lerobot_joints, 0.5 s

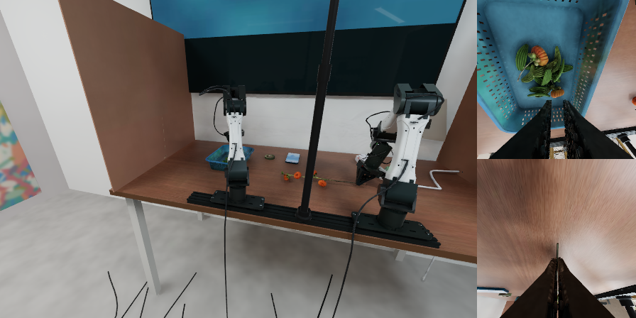R joints -9 109 63 -50 -18 74, 302 -245 21, -4 31 -95, -99 -11 1, 1. L joints 19 129 113 -81 4 22, 391 373 102, -7 -11 -99, -5 -99 11, 19. Camera -597 77 459, 89 25 -38, 27 -96 0
{"right_j1.pos": -8.7, "right_j2.pos": 109.1, "right_j3.pos": 63.3, "right_j4.pos": -49.7, "right_j5.pos": -17.9, "right_j6.pos": 73.7, "right_grip.pos": 1, "left_j1.pos": 18.9, "left_j2.pos": 128.8, "left_j3.pos": 113.3, "left_j4.pos": -81.1, "left_j5.pos": 4.0, "left_j6.pos": 22.1, "left_grip.pos": 21}

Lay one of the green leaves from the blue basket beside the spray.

{"right_j1.pos": -8.7, "right_j2.pos": 109.1, "right_j3.pos": 63.3, "right_j4.pos": -49.7, "right_j5.pos": -17.9, "right_j6.pos": 73.7, "right_grip.pos": 0, "left_j1.pos": 18.4, "left_j2.pos": 139.6, "left_j3.pos": 121.5, "left_j4.pos": -81.7, "left_j5.pos": 9.4, "left_j6.pos": 39.9, "left_grip.pos": 22}
